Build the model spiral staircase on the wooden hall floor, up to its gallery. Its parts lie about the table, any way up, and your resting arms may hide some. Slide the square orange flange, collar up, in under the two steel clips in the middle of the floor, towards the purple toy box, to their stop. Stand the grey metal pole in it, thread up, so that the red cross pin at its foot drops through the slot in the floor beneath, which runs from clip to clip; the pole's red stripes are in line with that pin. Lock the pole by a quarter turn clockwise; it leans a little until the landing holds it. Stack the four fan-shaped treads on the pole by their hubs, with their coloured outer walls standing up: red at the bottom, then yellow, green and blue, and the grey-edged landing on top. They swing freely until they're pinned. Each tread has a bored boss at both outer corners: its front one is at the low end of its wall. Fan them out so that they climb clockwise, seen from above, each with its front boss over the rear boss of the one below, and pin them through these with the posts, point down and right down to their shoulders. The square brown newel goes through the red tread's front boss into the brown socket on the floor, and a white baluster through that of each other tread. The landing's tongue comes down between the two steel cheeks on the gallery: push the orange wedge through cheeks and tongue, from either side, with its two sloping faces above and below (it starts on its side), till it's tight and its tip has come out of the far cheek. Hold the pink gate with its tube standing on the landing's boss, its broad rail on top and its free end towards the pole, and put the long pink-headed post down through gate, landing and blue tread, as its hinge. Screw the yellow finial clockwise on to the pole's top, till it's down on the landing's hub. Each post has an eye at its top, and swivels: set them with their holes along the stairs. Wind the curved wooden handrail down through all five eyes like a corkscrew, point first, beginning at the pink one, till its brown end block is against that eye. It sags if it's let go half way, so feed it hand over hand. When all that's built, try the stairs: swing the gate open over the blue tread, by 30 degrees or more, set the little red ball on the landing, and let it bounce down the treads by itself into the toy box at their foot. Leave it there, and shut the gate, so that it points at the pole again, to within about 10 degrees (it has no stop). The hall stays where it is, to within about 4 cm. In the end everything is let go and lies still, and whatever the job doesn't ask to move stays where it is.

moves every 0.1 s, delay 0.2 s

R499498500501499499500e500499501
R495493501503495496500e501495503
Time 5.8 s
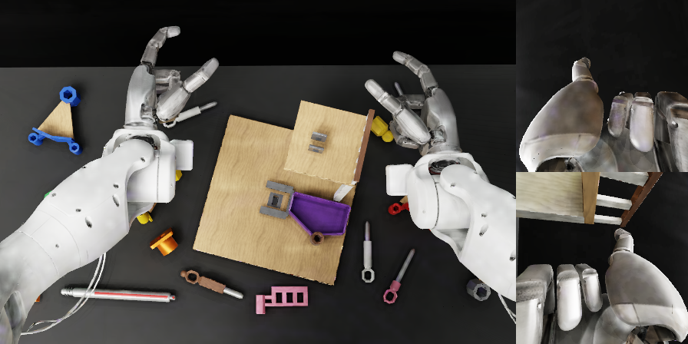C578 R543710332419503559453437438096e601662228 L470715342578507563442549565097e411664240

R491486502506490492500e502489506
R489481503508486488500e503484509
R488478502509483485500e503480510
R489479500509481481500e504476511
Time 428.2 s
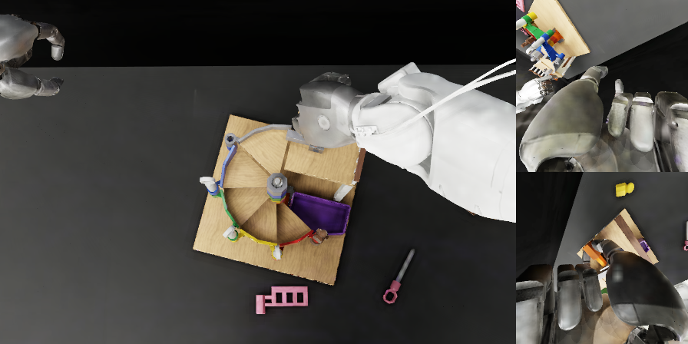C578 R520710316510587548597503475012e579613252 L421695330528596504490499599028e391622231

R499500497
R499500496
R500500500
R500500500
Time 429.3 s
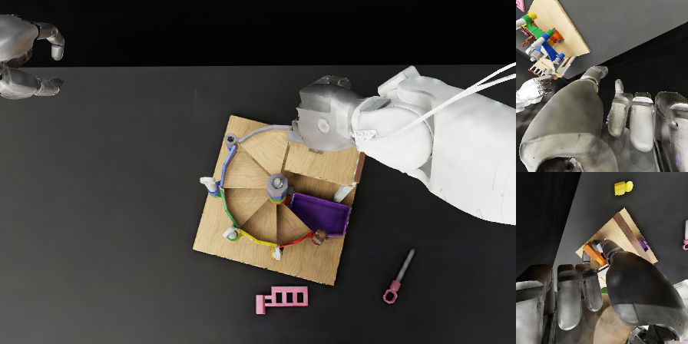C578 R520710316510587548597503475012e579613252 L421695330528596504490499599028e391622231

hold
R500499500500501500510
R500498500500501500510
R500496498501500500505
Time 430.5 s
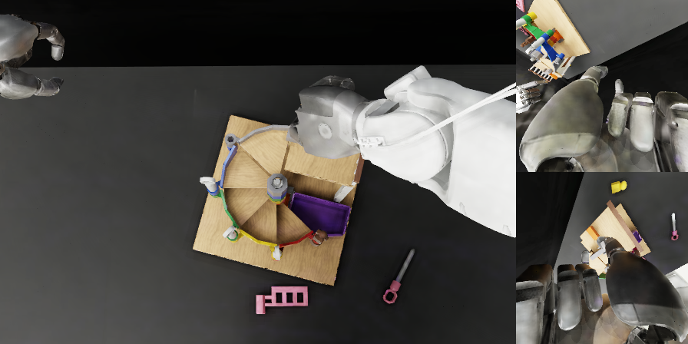C578 R519694310510587548597503475029e583602247 L421695330528596504490499599028e391622231

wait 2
R500506508e500510504
R501520526501500499500e500534512
R507533535501501498500e500551514
R511532525499502498500e500542509
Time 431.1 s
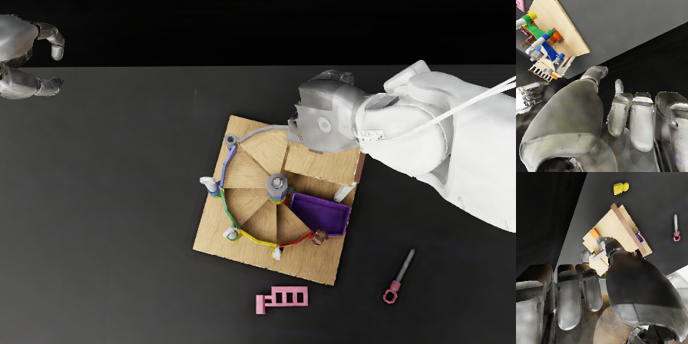C578 R519697316510586550597503475029e583607248 L421695330528596504490499599028e391622231

R507516508e500519503
R501504500
hold
hold
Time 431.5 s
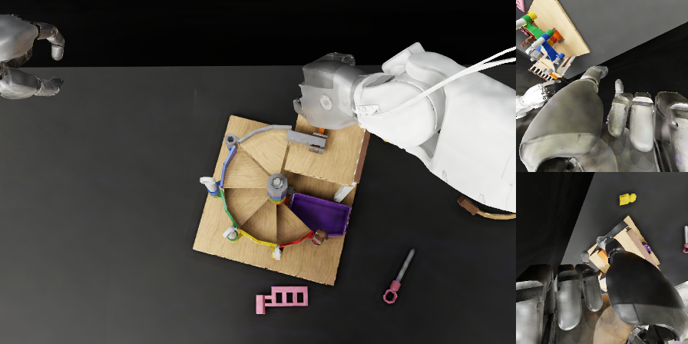C578 R521705323513586549596501473029e583619251 L421695330528596504490499599028e391622231

hold
R500501500500500500469
R500503499500500500469
R500503499
R500503499e492491502
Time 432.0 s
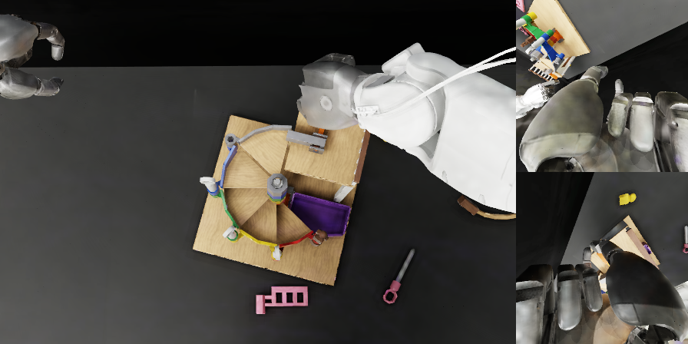C578 R521706322513586549596501473000e582618252 L421695330528596504490499599028e391622231

R500504499e490490503
R498501500
R499503499
R499503499
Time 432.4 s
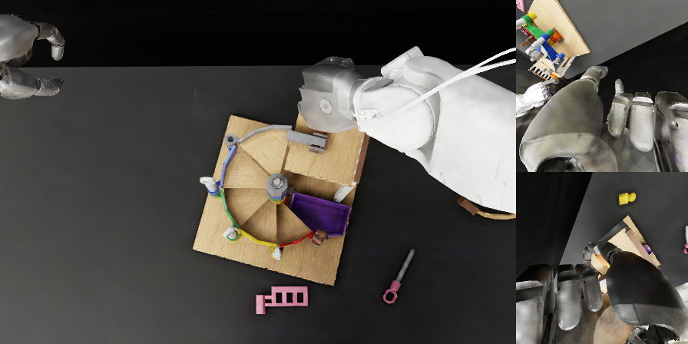C578 R521707322513586549596501473000e580617252 L421695330528596504490499599028e391622231

R500504499
R500504499e494495502
R500503499e493494502
R498499499
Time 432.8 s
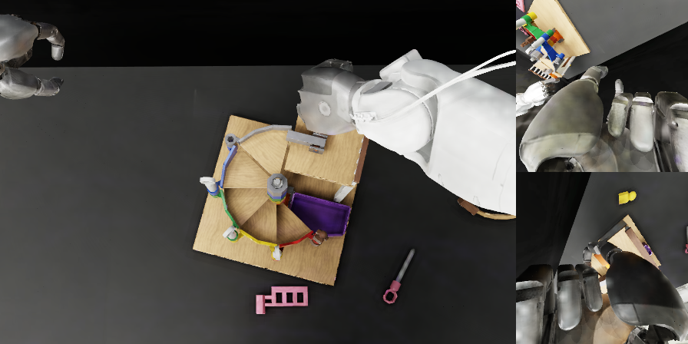C578 R522710321513587548596501473000e580617252 L421695330528596504490499599028e391622231

R499500497
R499500497
R499500497
R499500497
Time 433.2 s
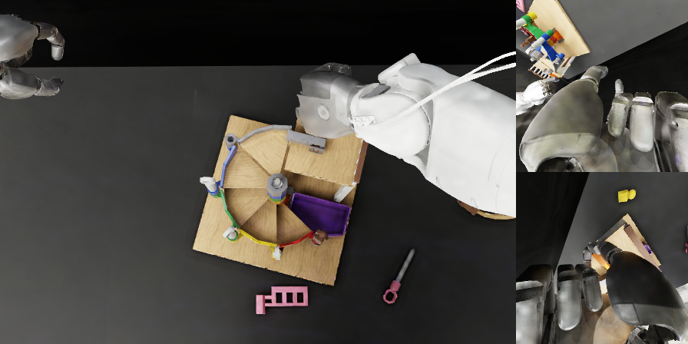C578 R521709320513587549596501473000e579616253 L421695330528596504490499599028e391622231

R500500497
R500499497e496493500
R500499498e495492500
R499499497
